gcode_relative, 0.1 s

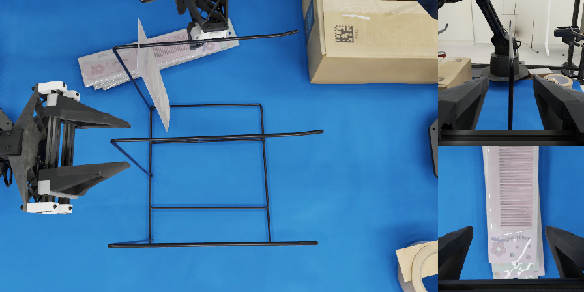R 213 59 75, -10 29 -95, 95 31 -1, 67. L -49 122 260, 4 -98 17, -100 -4 0, 40. Camera -150 5 680, 23 0 -97, 1 -100 0

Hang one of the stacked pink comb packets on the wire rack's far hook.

T1 G91 G1 X-1.2 Y6.9 Z-3.3 A0.1 B0.0 C0.0 S66.8
T2 G91 G1 X0.2 Y0.1 Z0.5 A0.0 B0.2 C0.0 S20.6
